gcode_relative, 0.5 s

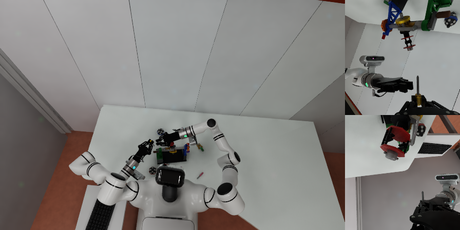R 305 96 314, -25 90 -36, -96 -19 20, 14. L 298 137 326, 85 -52 8, 51 79 -33, 12. Camera -161 6 1423, 51 2 -86, 8 -100 3

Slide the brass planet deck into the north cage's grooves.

T1 G91 G1 X2.4 Y-7.3 Z1.2 A-0.1 B-0.2 C0.0 S15.5
T2 G91 G1 X0.0 Y0.0 Z0.0 A0.0 B0.0 C0.0 S0.0
